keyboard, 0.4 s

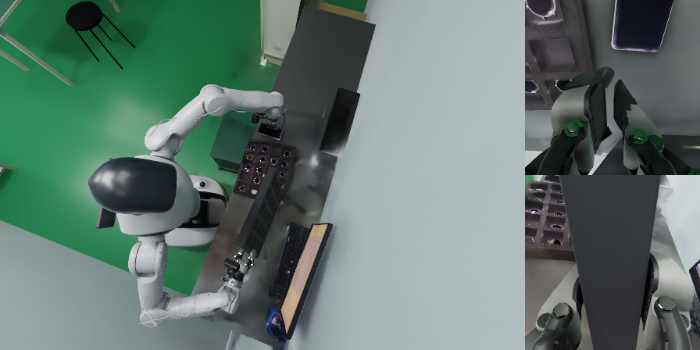R -64 1075 -107, 39 8 92, 89 -27 -36, 39. L 61 1197 594, 0 100 0, 25 0 97, 0. Camera 1373, 0 97 23, 100 0 0

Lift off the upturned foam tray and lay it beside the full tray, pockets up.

R> a16 f24 s38 k7 l15 x39
